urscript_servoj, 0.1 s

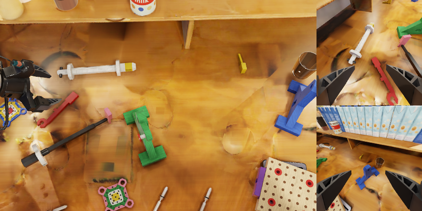R joints 42 40 -26 -119 43 49 46, 357 -416 238, 74 31 -60, 37 -93 -3, 89. L joints 157 36 -109 -74 -76 -13 -41, 485 324 70, 31 -53 -79, -90 -43 -7, 90. Camera 94 39 784, 42 -1 -91, -4 -100 0
servoj([0.7368, 0.7029, -0.4588, -2.0696, 0.7478, 0.8580, 0.8103]) # right
rq_move(2) # right
servoj([2.7351, 0.6326, -1.9015, -1.2859, -1.3333, -0.2273, -0.7103]) # left
rq_move(0) # left

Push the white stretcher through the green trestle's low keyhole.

servoj([2.7932, 0.8215, -1.8082, -1.1655, -1.3881, -0.3519, -0.6988]) # left
